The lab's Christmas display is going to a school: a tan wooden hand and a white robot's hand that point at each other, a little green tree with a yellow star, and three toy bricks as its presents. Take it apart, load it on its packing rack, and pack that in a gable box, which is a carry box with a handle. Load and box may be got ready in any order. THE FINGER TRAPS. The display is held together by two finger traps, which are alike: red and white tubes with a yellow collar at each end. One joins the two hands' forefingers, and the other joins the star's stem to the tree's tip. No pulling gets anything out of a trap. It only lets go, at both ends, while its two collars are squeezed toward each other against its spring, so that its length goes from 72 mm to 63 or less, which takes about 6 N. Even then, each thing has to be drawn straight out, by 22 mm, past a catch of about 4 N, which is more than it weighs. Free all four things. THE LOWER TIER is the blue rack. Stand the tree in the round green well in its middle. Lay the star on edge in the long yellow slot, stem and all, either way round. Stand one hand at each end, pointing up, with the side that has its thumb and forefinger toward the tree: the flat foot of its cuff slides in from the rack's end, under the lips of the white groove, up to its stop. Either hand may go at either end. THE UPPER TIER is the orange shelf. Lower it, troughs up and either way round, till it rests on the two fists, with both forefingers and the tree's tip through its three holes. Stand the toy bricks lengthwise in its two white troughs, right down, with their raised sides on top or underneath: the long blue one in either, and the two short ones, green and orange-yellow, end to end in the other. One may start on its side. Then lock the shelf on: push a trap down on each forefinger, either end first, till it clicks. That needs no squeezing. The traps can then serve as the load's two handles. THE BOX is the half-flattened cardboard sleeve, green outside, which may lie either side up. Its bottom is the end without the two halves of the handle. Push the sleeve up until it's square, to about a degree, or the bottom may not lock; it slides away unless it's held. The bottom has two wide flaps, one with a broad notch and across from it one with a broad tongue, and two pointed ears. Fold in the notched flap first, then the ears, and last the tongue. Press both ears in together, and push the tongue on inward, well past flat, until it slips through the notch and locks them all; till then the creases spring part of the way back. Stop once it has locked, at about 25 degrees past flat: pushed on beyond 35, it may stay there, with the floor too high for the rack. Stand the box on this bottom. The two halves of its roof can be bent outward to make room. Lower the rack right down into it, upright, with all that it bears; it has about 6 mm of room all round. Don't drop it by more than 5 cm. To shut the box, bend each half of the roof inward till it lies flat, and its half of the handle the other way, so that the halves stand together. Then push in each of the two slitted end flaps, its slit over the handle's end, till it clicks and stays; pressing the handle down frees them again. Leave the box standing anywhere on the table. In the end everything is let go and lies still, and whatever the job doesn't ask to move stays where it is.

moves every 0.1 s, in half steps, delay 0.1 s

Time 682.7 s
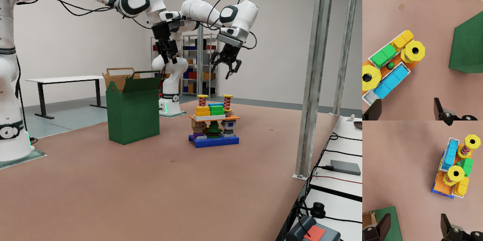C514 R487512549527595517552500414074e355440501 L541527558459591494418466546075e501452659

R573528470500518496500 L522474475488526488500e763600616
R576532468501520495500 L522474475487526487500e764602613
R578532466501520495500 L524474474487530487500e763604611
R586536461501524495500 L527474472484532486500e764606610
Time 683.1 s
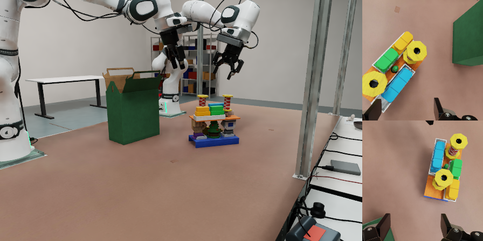C514 R496518546529595514543500410074e362444502 L543528556460591494424471558075e502453657

R572528465500518496500 L525472475487526487500e761604613
R573536467500518496500 L527472474487528487500e762606610
R576544470501516495500 L527472474487530487500e759608606
R580552470501518495500 L529474471484534486500e757612603
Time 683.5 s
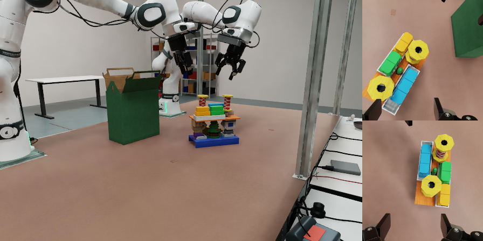C514 R506524542531594511534500406074e370448504 L546528554461592493432476569075e503455655

R574566476500514496500 L529474471484536486500e756614601
R568576484500508496500 L531474470484536486500e754614598
R560580491500504496500 L531474470486536485500e751616597
R547558492499502494500 L525470475490526487500e747610602
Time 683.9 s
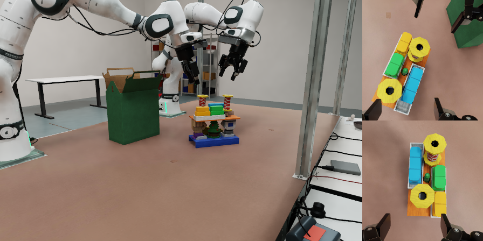C514 R514535541532594510528501404074e378454505 L549529552462592493444483581075e505458653

R533528489500502496500 L530472472487532487500e744612597
R522502486 L535472469482540485500e741616592
R515486486 L533486466481542484500e739616593
R512482485 L528500464482540485500e739618596
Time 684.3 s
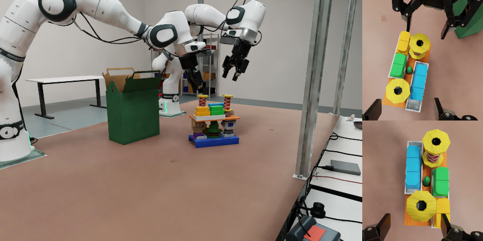C514 R517543542532594509527500404074e382459507 L552530549464593493458490590075e506461651

R508486483 L514512466487528487500e739612603
R505492485 L506516468490518487500e739606612
R503494486 L501514471491508489500e739602619
R503496489 L499506475491506489500e739596626
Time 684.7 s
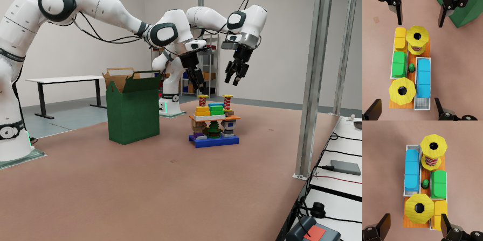C514 R519541541533594509527500404074e382459506 L553536547464593494471494595075e508464648

R503496489 L496498479494504490500e739592631
R503496489 L494490483494504490500e741590634
R503496489 L496486482494502490500e744592635
R503496489 L496488482492502491500e745592636
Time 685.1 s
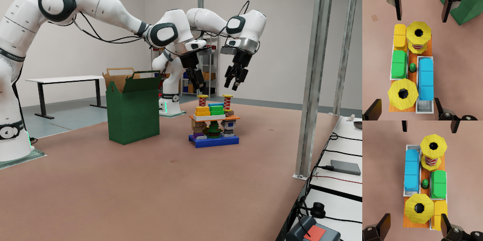C514 R519541541533594509527500404074e382459506 L552541546465593495472495596075e507465647

R501496490 L497488483492502491500e748592637
R500496493 L495488484492502491500e750594638
R500496496 L495480484492502491500e751594639
L495472484492502491500e751594639
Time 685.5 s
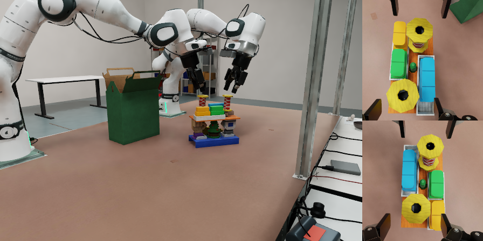C514 R519541540533594509526500404074e382459506 L552544546465594494471495596075e507465647

L497466483493502493500e751594639
L497464483493502493500e753594641
L498464485493502493500e754594640
L498464485493502493500e754594640
L498464485493502493500e754594640
R496500500 L498464485493502493500e754594640
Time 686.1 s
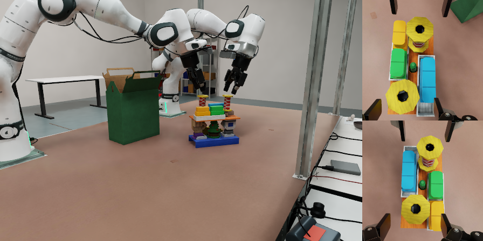C514 R519541540534594509526500404074e382459506 L552545546465594494471495596075e507465647

R496502500 L498464485493502493500e754594640
R496502500 L497466488495502491500e754594640
R496502500 L501474495496502493500e755598637
R496502500 L502486499e758602635
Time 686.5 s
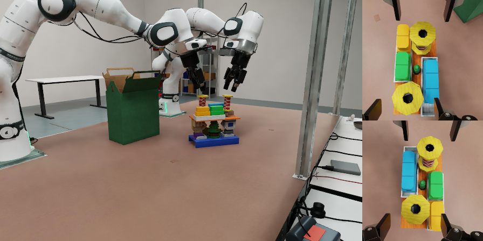C514 R519541540534594509526500404074e382459506 L551542544467594492473499596075e506464648

R496502500 L504496502e761606631
R496502500 L505502504e761608631
R496502500 L503504505e761608629
R496502500 Le761608629
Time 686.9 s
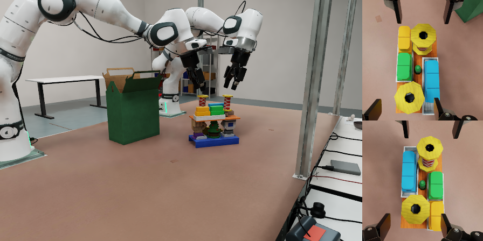C514 R519541540534594509526500404074e382459506 L552541544468595492473500596075e506463648

R496502500 Le761608629
R496502500 L497496499e761610629
L497496499e761610629
L495496499e761610629
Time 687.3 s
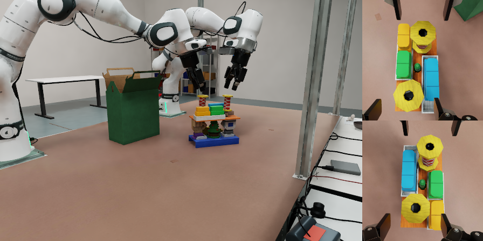C514 R519541540533594509526500404074e382459506 L552541544469595492473500596075e506463648

L495498499e760610627
L493500497e760612627
L493500497e760612627
R507514503 L488514496
R510526505 L485528495
R516534507 L482536494
R516530507 L484528496e477508481
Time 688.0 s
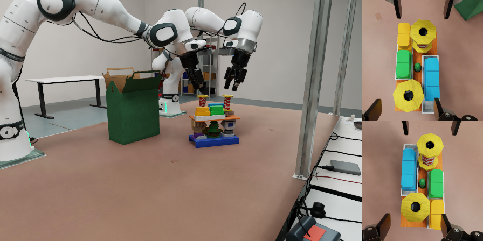C514 R518542540533594509527500404074e382459506 L552543544469595491472500596075e505462648

R520530509 L485524495e472510477
R521528508 L488520491
R522526510 L490520487
R523526511 L493522485
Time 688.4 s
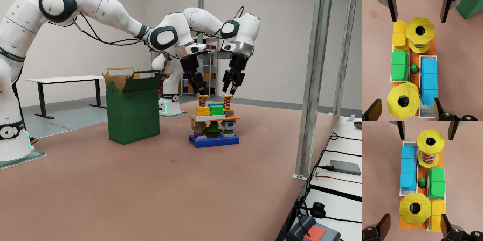C514 R519545540533594509527500404074e383460506 L550546545470595493473498596075e502462647

R525526510 L496524486e478522471
R525526510 L498526485e474526469
R527522509 L499522487
R525516510 L493516485
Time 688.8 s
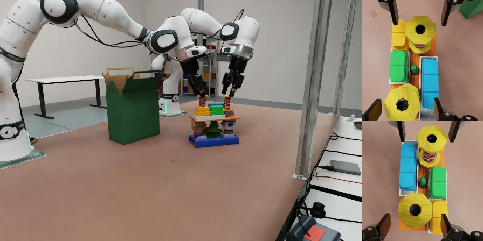C514 R519548540533594509527500404074e384461507 L550549545469595492472499596075e500463646

R524510509 L495508484
R524506509 L499502487
R521506508 L502500487
R521506508 L502500487
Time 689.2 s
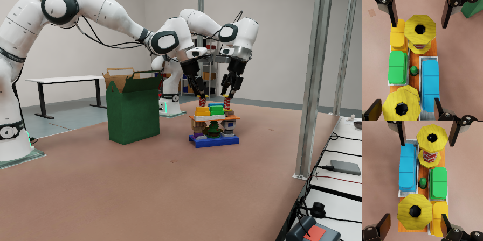C514 R520549540533594509527500404074e384461507 L549550545470595493473498596075e498464645

R521506508 L500502488
R521506508 L499502487
R521506508 L501502490
R521508508 L499502491
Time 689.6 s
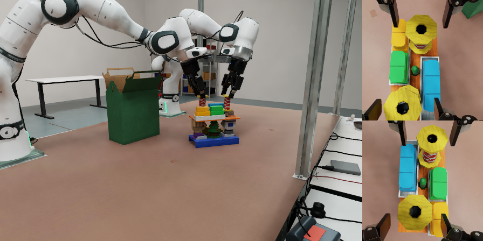C514 R520549540533594509527500404074e384461507 L549550544469595492472499596075e498464645

R521508508 L499502491
R519508507 L499502491
R518504506 L499502491
R515502505 L499502491
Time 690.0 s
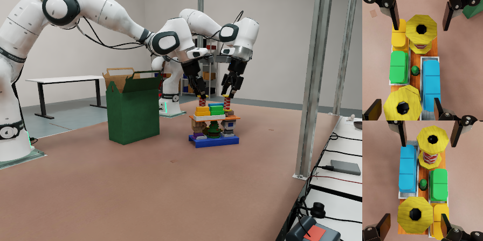C514 R521550541533594509527500404074e385462507 L549550544469595492472499596075e498464644

R515500505 L500502493
R513502506 L500502493
R512502504 L500500496
R512502504
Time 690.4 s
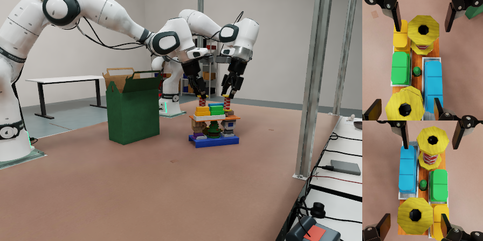C514 R521550541533594509527500404074e385462507 L549551543469595491472500596075e498464644

R512502504
R512502504
R512502504
R512502504
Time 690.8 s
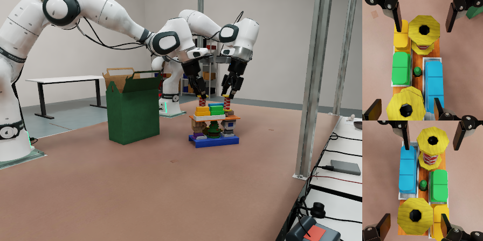C514 R521549541533594509527500404074e385463507 L549551543469595491473500596075e498465643

R509502504
R505502501
hold
hold
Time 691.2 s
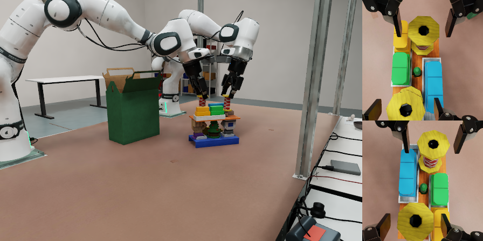C514 R523550541534594509527500404074e386464507 L549550543469595492473500596075e498465643

hold
hold
R496500498
hold
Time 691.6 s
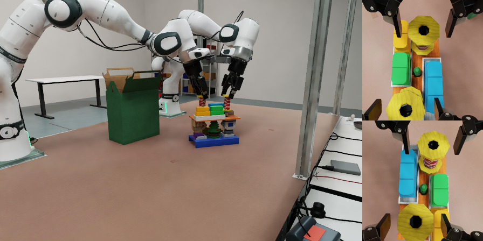C514 R523550541534594509527500404074e386464507 L549550543469595492473499596075e498465643

hold
hold
R497500499500502500460 L502500499501500502460
R499500498500502500460 L502500499501500502460
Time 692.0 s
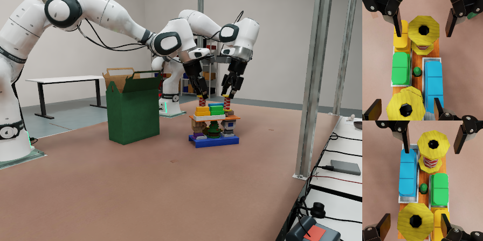C514 R523550541534594509527500404074e386464507 L549550543469595492473499596075e498465643

R499500498500502500460 L502500499500500500460
R499500498500502500460 L502500499500500500460
R497500499500502500460 L500502500500500500460
R497500499500502500460 L500502500500500500460
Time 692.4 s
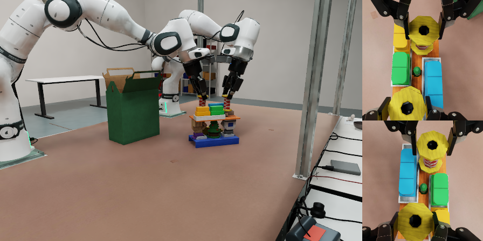C514 R523550541534594509527500404048e386464507 L549550543468595492473499596052e498465643

R497500499500502500460 L500502500500500500460
hold
hold
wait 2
R497488499 L498490501
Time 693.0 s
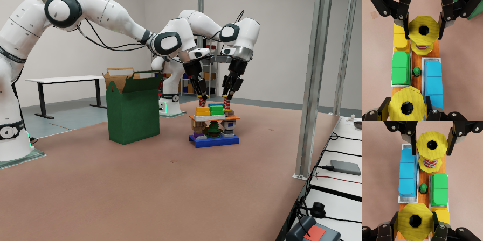C514 R523550541534594509527500404048e386464507 L549550543468595492473499596052e498465643

R496476500502500499490 L497476499
R493464500 L496464500
R493452500 L494454501
R493456500 L497458502e485492502
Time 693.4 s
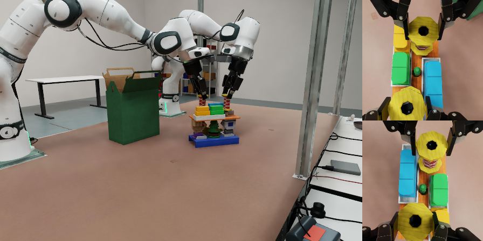C514 R522549541534594509526500404048e386464507 L549549543468594492473499596052e498465643

R496462500 L497464502e485492502
R497468502 L497470502
R497474502 L495478499
R497478502 L495482496
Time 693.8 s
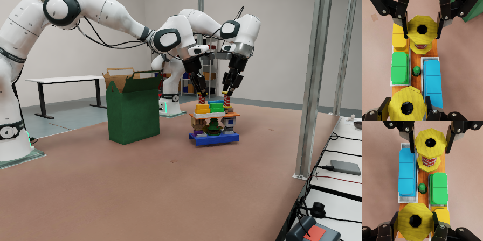C514 R522546541534594509526500404048e385463507 L549546544468594493473498596052e498465643

R498478501 L496482498
R498478501 L496482498
R498478501 L496480498
R498478501 L496480498
R498478501 L496480498
R498478501 L496482498
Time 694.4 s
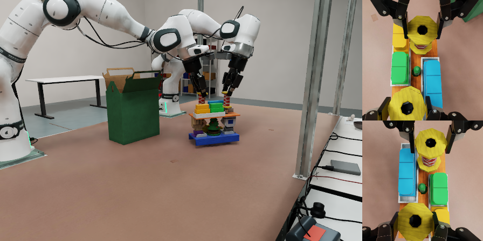C514 R522546541534594509526500404048e385463507 L549546544468594493473498596052e497465643

R498480501 L496486498
R497484502 L496490500
R498490501 L497496502
R498496501 L497496502
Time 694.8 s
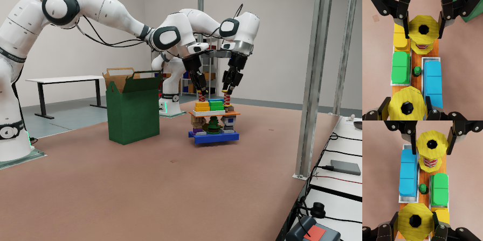C514 R522544541534594509526500404048e385462507 L549544543469595492473499596052e497465643

L497498502
L498498504
L498498504
L498498504
L498498504
L498498504
R489466502500496500490 L487464506500494500490
R478434502502492499490 L477432509502492499490
R462402502500486500490 L460400515502486499490
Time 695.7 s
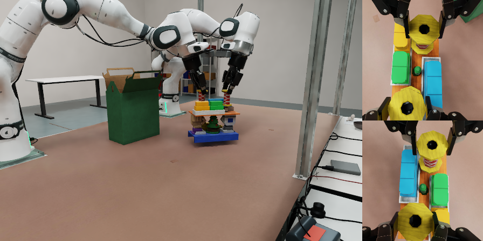C514 R522543541534594510527500404048e384461506 L548543543469595492472499596052e496464644

R448382499500482500490 L445380522502484499490
R438376498500478500490 L438374529503482501490
R433380498502476499490 L435380535504480500490
R434388500502476499490 L435386540504480500490
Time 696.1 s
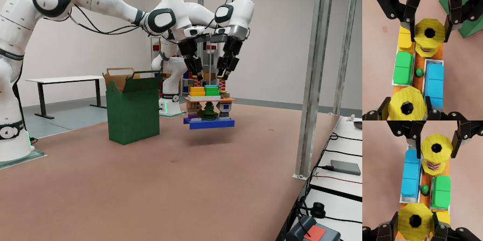C514 R516525541533594511533500406048e377454504 L541526543469594489465500594052e493458649

R437394504504476500490 L436392541504480500490
R438396505505476501490 L436396541504480500490
R440396509507476500490 L436396541503480498490e464450564
R442396509507474500490 L438396540505478497490e467456560
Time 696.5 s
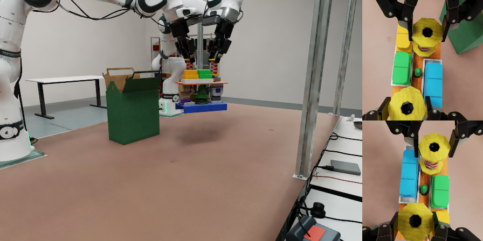C514 R506507541532594513543498410048e368447501 L532507546469594486455499589052e488450657

R443394511508474502490 L440394539505478497490
R446392512508474502490 L440394536505480497490
R451390511508476502490 L444394534503480498490
R454388514510476501490 L447390532504480495490
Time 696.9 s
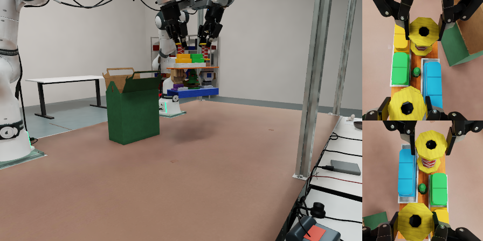C514 R497490540530594517552498415048e361442499 L521490551470594484446497584052e484445664

R457388514510474501490 L449388529504478495490
R458386516509474499490 L451388527503478493490
R460386515509474499490 L452388525502478492490
R461386517510474501490 L454388524504478491490
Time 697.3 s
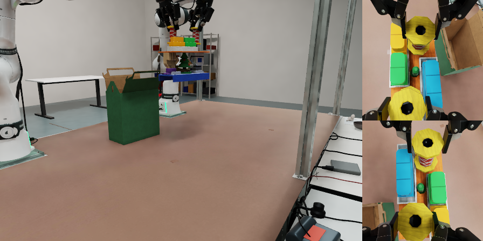C514 R488473540528594520561499421048e357441498 L511473554470594482437496578052e484442669

R462384518510474501490 L452388522504478491490e488504491
R464384517510474501490 L454388521504476491490
R467386518510472501490 L456388515502476492490
R460412520508476502490 L451412509502480492490
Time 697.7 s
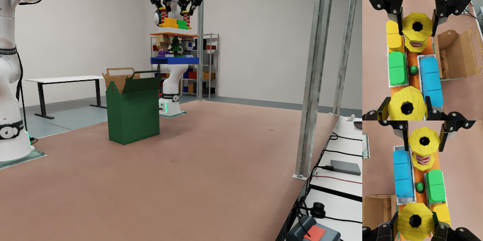C514 R479454541526594523568499427048e357440498 L501455559472594480430494571052e482442671

R456438520508480502490 L450438507503482489490
R468468520508484502490 L468468498503486489490
R454490524508488502490 L458490500502490492490
R438500529507490500490 L448502503500492493490
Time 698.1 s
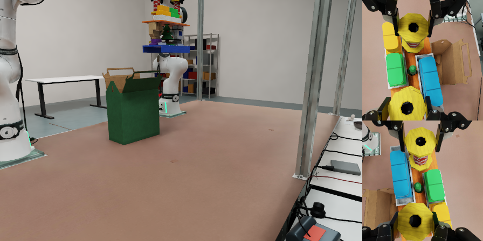C514 R471444542524594525573500431048e357441499 L490444562474594480426494567052e481442669

R432506530507490500490 L447508505499494494490
R418508531509492499490 L431506509498496497490
R412508533511494498490 L427506514
R420510530510496496490 L432508516
